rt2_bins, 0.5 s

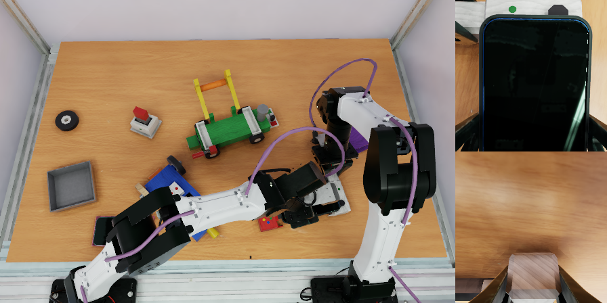R 298 -292 18, -41 -9 -91, 21 -98 0, 32. L 213 -214 40, 12 -56 -82, -98 -20 0, 75. Camera 0 -3 863, 40 -1 -92, -1 -100 1

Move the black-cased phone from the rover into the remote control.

0 128 128 128 128 128 128 207 125 140 128 130 128 129 86
